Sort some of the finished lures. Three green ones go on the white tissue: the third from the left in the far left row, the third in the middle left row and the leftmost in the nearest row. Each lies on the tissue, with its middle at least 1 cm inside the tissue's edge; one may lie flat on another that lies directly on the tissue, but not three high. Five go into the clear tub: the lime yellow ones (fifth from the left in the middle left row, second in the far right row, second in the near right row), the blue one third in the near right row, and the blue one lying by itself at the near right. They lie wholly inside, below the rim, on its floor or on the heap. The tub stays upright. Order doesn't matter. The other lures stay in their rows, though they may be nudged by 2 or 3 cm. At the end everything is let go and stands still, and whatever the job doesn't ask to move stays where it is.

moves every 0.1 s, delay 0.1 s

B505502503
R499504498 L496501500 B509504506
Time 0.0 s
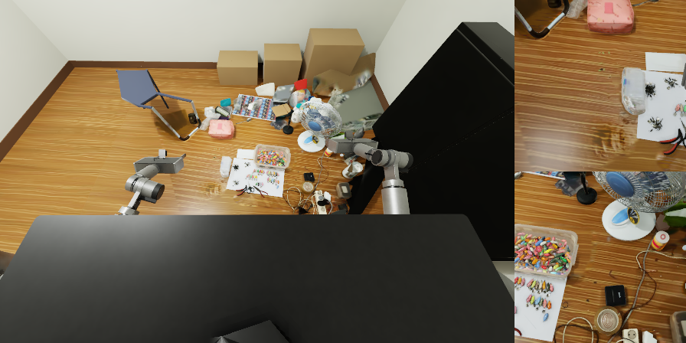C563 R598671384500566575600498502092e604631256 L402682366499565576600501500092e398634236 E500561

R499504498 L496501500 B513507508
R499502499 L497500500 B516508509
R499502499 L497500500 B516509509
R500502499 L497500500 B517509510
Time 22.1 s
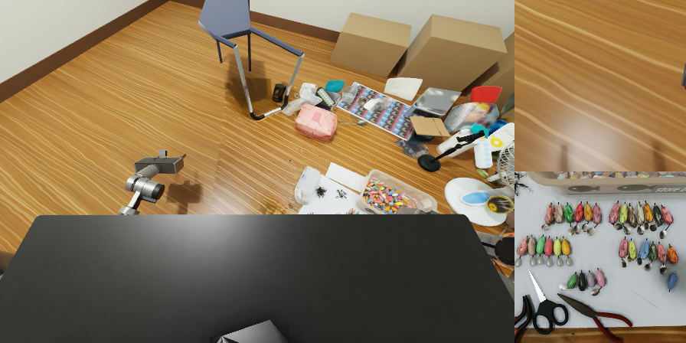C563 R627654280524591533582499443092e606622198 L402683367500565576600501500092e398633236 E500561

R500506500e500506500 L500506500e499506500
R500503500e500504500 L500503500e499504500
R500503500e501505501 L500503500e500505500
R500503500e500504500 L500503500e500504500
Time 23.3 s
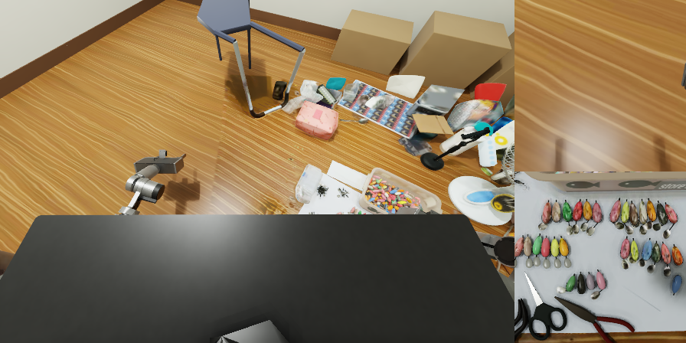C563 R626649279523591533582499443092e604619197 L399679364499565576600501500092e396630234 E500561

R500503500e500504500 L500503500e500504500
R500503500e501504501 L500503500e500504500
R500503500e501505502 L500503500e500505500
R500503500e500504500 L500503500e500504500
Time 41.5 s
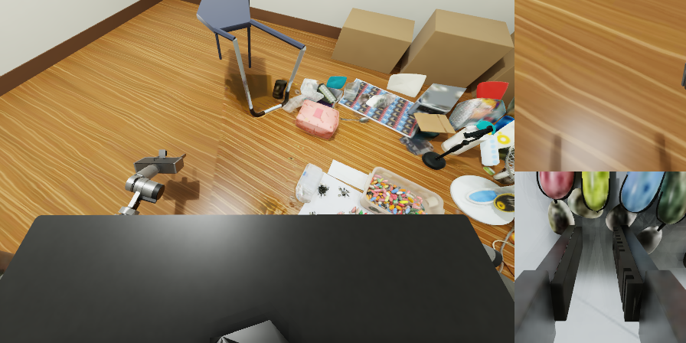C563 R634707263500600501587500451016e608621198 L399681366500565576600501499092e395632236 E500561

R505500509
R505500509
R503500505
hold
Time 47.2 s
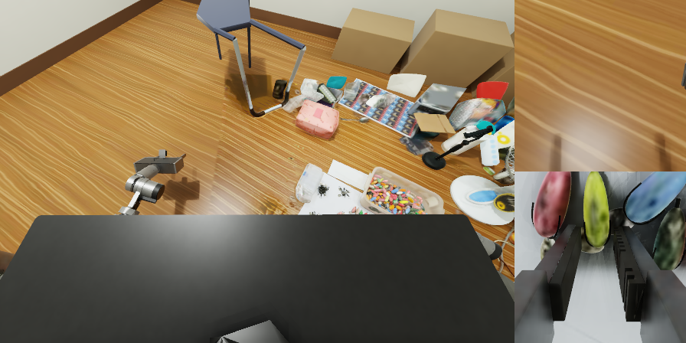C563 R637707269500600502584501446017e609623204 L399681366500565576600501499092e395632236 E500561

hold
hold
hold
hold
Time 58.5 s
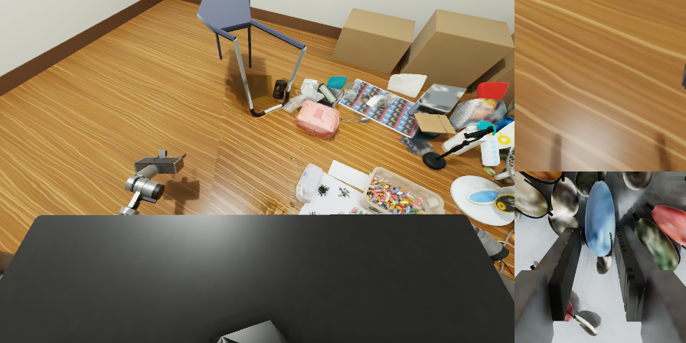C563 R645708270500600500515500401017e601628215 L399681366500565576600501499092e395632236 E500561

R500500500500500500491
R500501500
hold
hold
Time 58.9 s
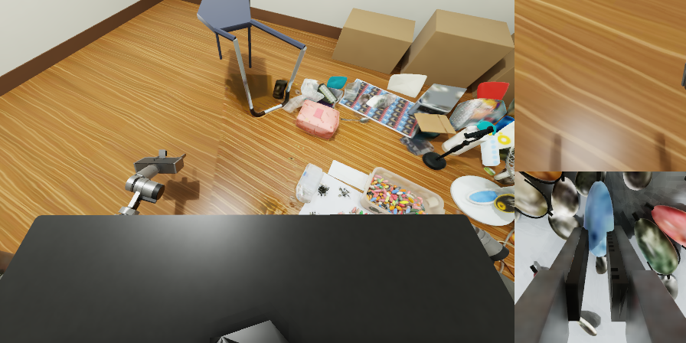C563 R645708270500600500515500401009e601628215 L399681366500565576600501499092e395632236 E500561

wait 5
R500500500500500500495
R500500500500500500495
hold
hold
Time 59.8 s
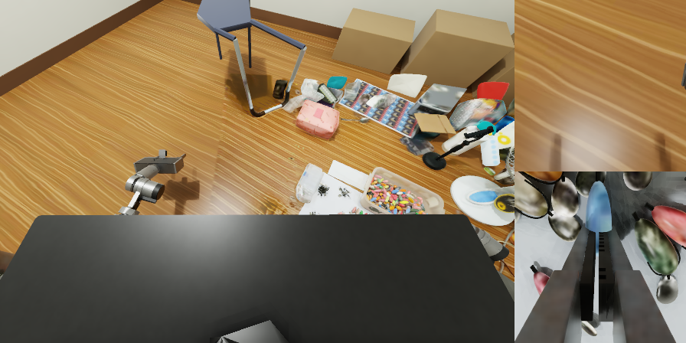C563 R645708270500600500515500401002e601628215 L399681366500565576600501499092e395632236 E500561

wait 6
R500495500
R501489500
R500487500
R500487500
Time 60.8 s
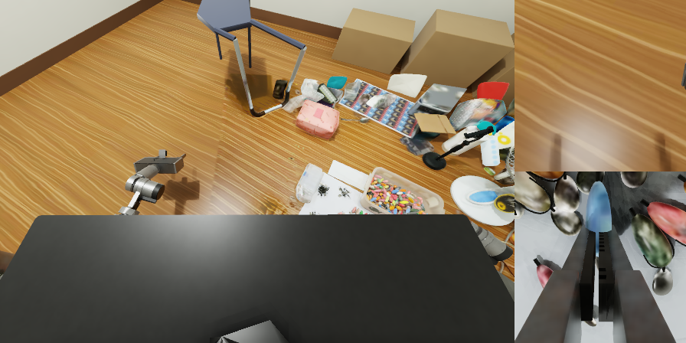C563 R645705270500600500515500401002e602628215 L399681366500565576600501499092e395632236 E500561

R500493500
hold
hold
hold
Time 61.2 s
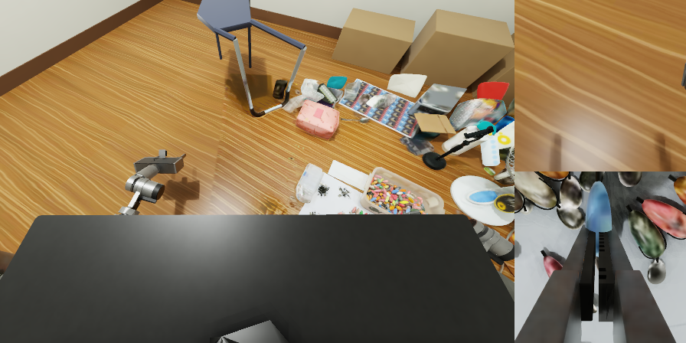C563 R645702270500600500515500401002e603628215 L399681366500565576600501499092e395632236 E500561

R500494500
R501487501
R503474506500494500500
R506464511500489499500
R511454519500486499500
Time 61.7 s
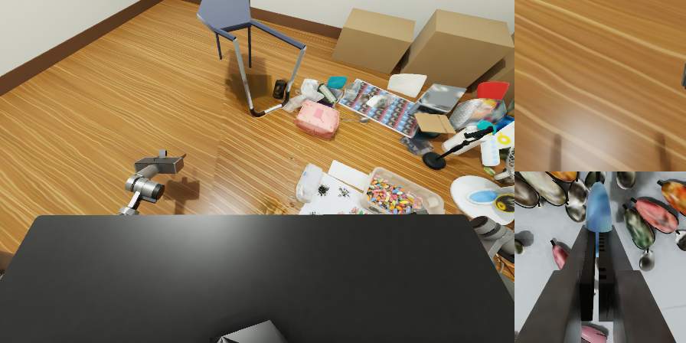C563 R646694271500600500520500402002e606627216 L399681366500565576600501499092e395632236 E500561

R513447525500483500500
R523464538500483500500
R530483550500484499500
R530496549501485499500
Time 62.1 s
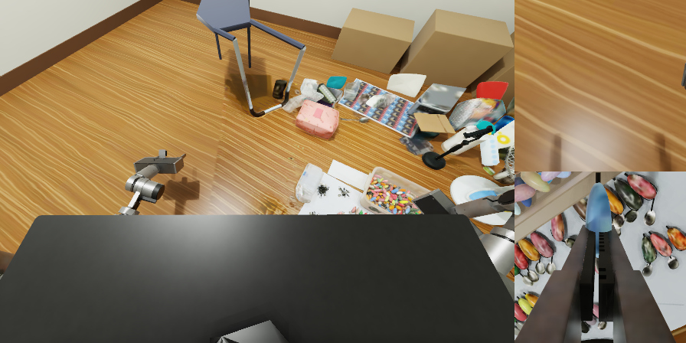C563 R654677288500600500546500411002e622624230 L399681366500565576600501499092e395632236 E500561

R528503547501486500500
R520515533500492500500
R512526520
R504533508
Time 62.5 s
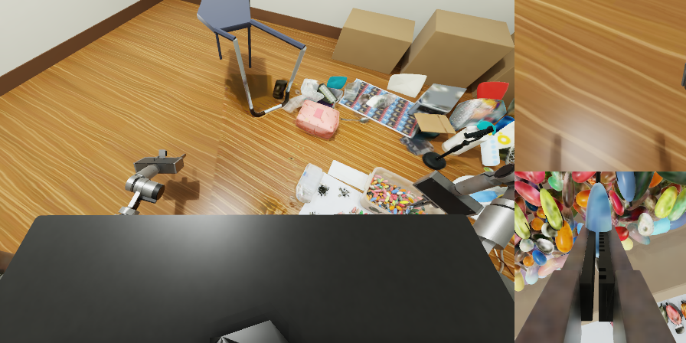C563 R663683302500600500557500418002e629621243 L399681366500565576600501500092e395632236 E500561

R501534503
R499527500
R499519500
R500510500
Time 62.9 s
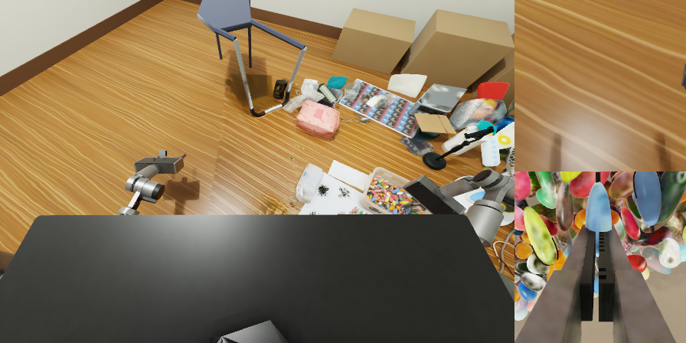C563 R663694303501600500557500418002e627622244 L399681366500565576600501499092e395632236 E500561

R500502500
hold
hold
R500501500500500500516
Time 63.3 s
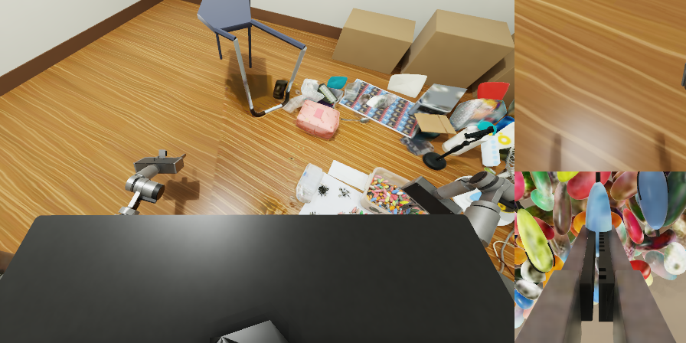C563 R663695303500600500557500418002e627623244 L399681366500565576600501499092e395632236 E500561

R500500500501500500516
R500493500500500500509
R500487500
R500471499
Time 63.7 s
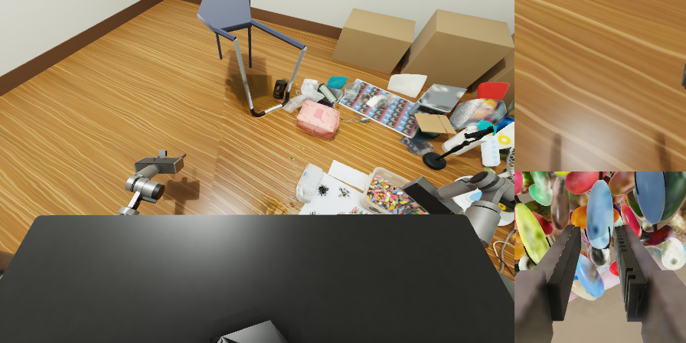C563 R663693303500600500557500418018e627622243 L399681366500565576600501499092e395632236 E500561

R499459498
R487468480501493499500
R475479461501486500500
R463496452499483501500
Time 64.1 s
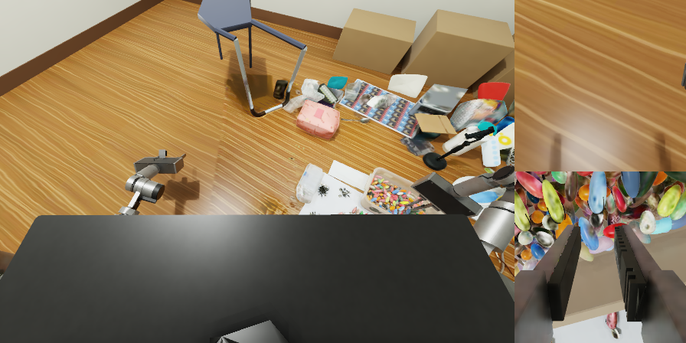C563 R658679295501600501566500425018e627622235 L399681366500565576600501499092e395632236 E500561

R457506455500482500500
R450519474500485500500
R445527491500487500500
R445529502500489500500
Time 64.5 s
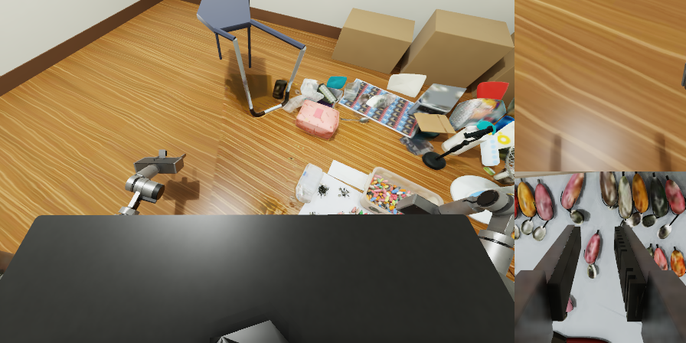C563 R640684283501600501580500440018e619625220 L399681366500565576600501499092e395632236 E500561

R445531506500490501500
R455528507500492501500
R464523507500493500500
R484523511501496500500
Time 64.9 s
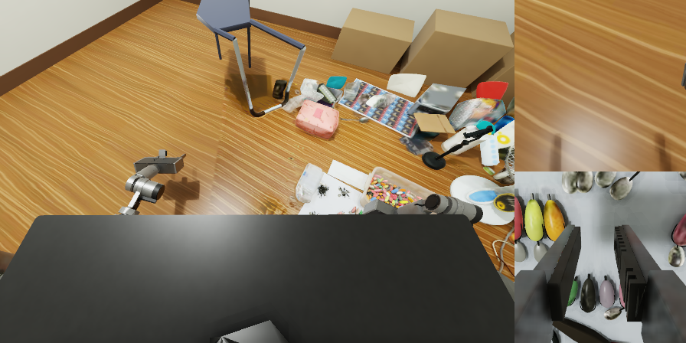C563 R619696286501600501588500452018e608628218 L399681366500565576600501499092e395632236 E500561

R500524515
R507515515
R507505514
R504502508
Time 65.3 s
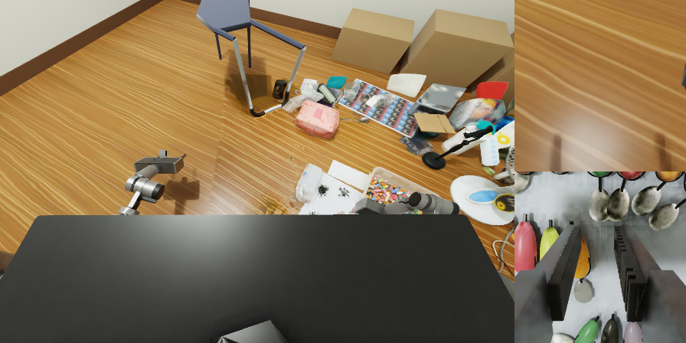C563 R618704291500600501589501454018e606629221 L399681366500565576600501499092e395632236 E500561

R501500502
hold
hold
R501504500499499500500
R502508500499498500500
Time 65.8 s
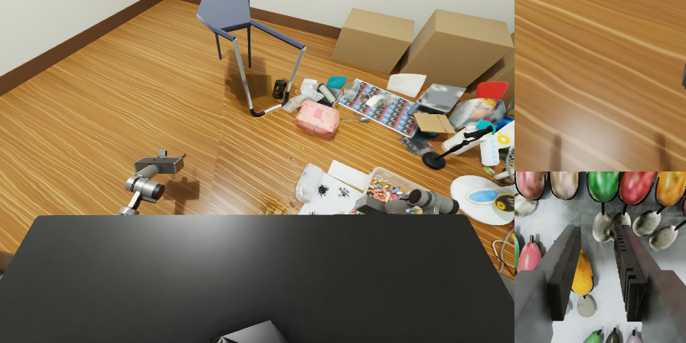C563 R619704293500600501589500455018e607629224 L399681366500565576600501499092e395632236 E500561

R503508502
R503507504500498500500
R504504507
R505501509
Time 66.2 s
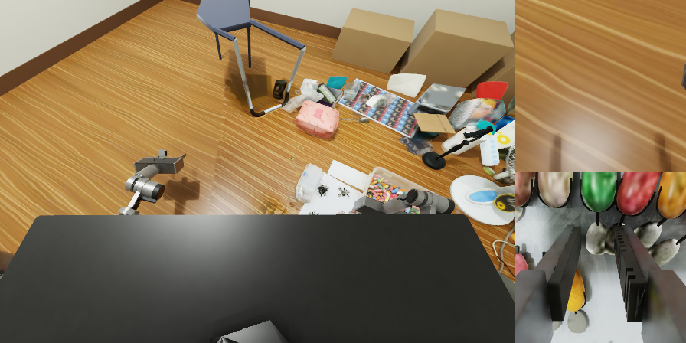C563 R620707294500600500590500457018e607630225 L399681366500565576600501499092e395632236 E500561

R505500509
R504500509
R502501505
R500502501
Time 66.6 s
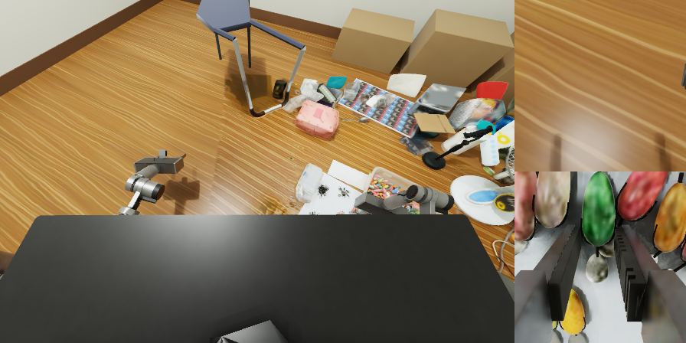C563 R622707298500600500590500457018e608630228 L399681366500565576600501499092e395632236 E500561

hold
hold
hold
hold
R501500500500500500490
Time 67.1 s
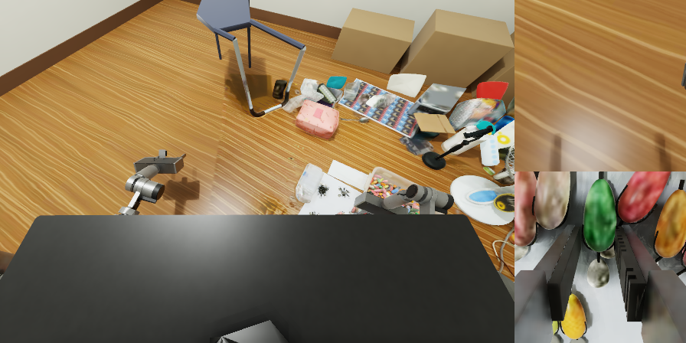C563 R622707298500600501590500457018e608630229 L399681366500565576600501499092e395632236 E500561

R500500500500500500490
hold
hold
hold
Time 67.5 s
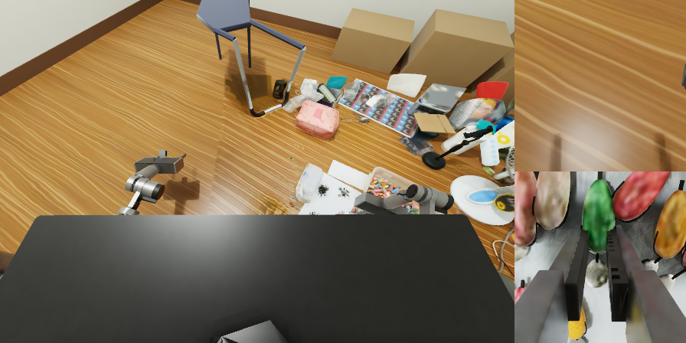C563 R622707298500600501590500457009e608630229 L399681366500565576600501499092e395632236 E500561

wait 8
R500493499
R499486498
R492474500
R486465502
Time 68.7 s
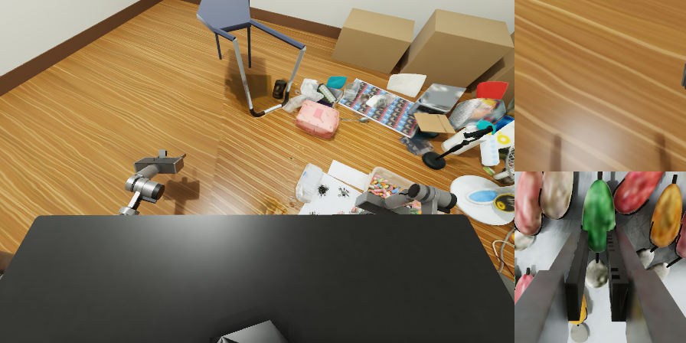C563 R621703297500600500590500457009e608630229 L399681366500565576600501499092e395632236 E500561

R470478517501502499500
R454492531503504498500
R458497546503504499500
R469498555503504499500
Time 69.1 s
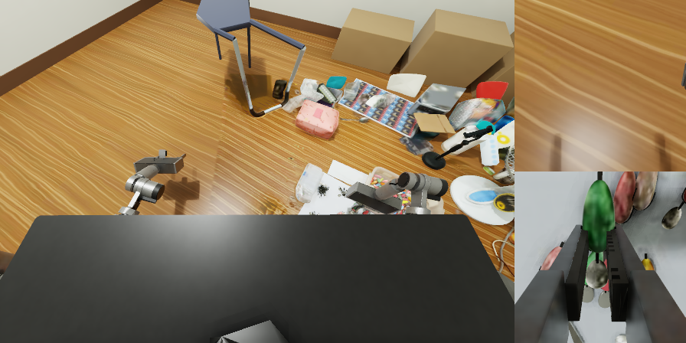C563 R605695309502600503588499453009e602631240 L399681366500565576600501499092e395632236 E500561

R497499559502502499500
R520500561
R530500559
R529500554
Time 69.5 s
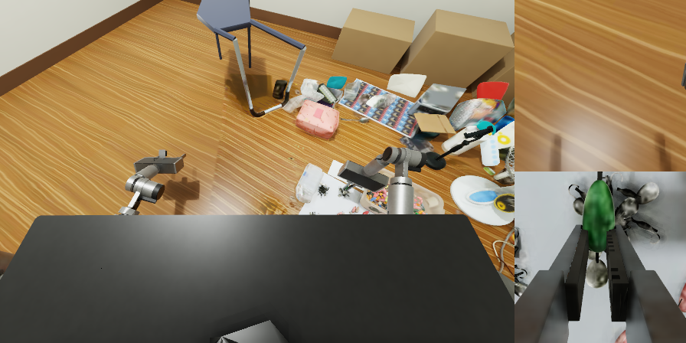C563 R609696334503600504587499451009e600627261 L399681366500565576600501499092e395632236 E500561

R524503542
R517506531
R510516519
R506522512
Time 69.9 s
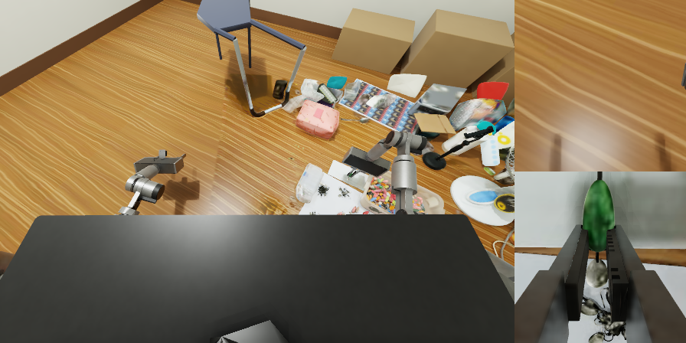C563 R617698347503600505587499451009e603621274 L399681366500565576600501499092e395632236 E500561

R503522504
R501518501
R500509500
hold
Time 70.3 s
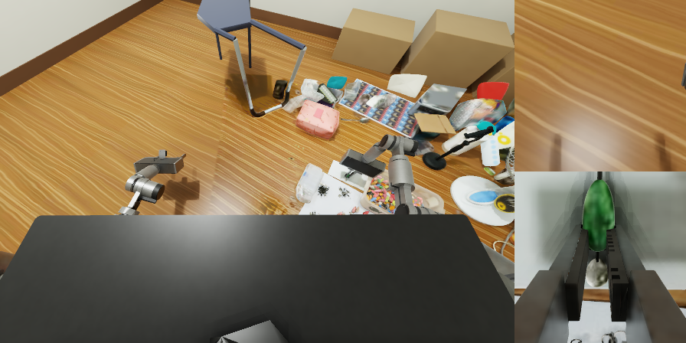C563 R618707349503600504587499451009e604619277 L399681366500565576600501499092e395632236 E500561

hold
hold
hold
R500500500500500500509
R500500500500500500509
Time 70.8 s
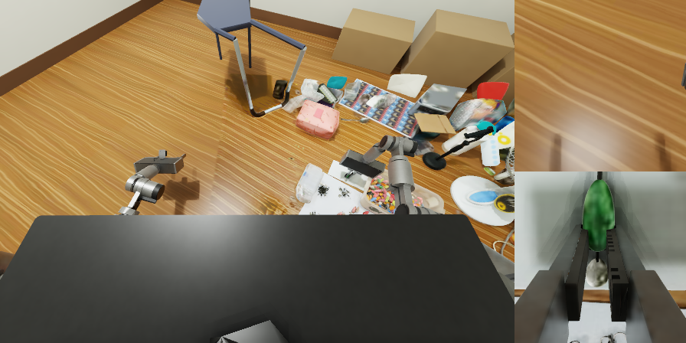C563 R618707349503600504587499451011e604619277 L399681366500565576600501499092e395632236 E500561

R500494501
R500488500
R497475496
R495465491
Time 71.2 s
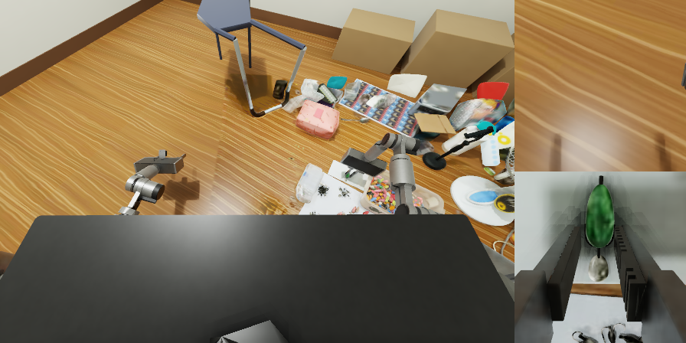C563 R618702349503600505587499451018e604620276 L399681366500565576600501499092e395632236 E500561

R483476472499501501500
R473491455
R470497448499501501500
R469499445499502501500
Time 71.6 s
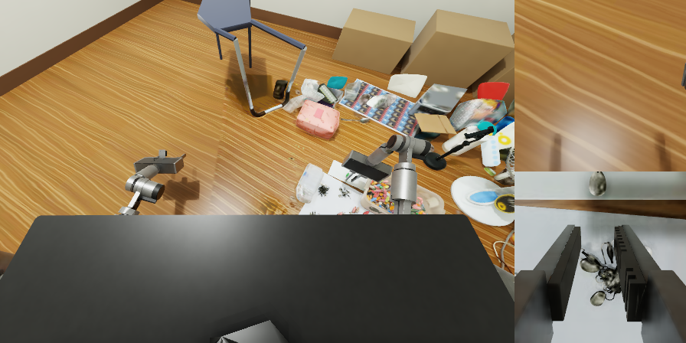C563 R611693336503600504586500450018e601626264 L399681366500565576600501499092e395632236 E500561

R475501443
R481503442498501501500
R490506438498502501500
R497506438
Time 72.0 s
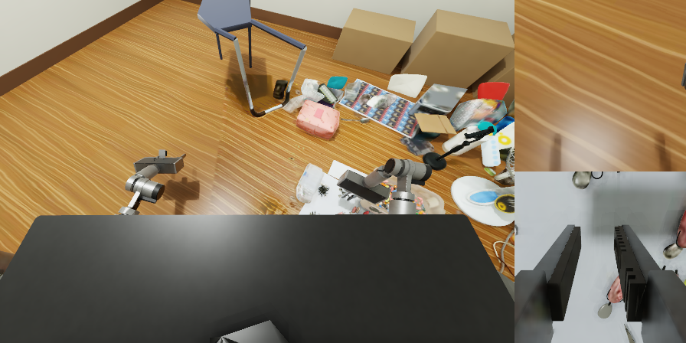C563 R601694312502600503585500448018e596631242 L399681366500565576600501499092e395632236 E500561

R501507437498501501500
R503507439
R505508449
R504510459499501500500
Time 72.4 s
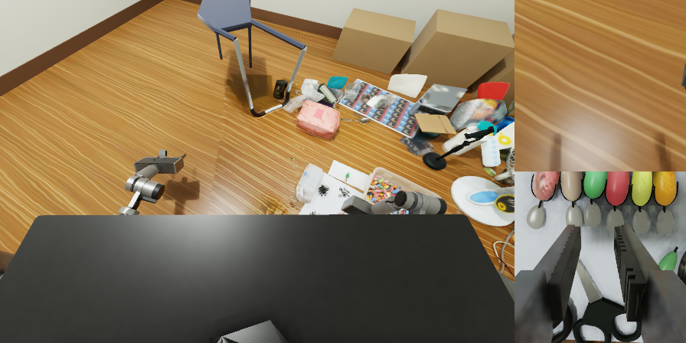C563 R601697286500600501584500446018e596630219 L399681366500565576600501499092e395632236 E500561

R506515485
R509520506
R509513513
R508505512
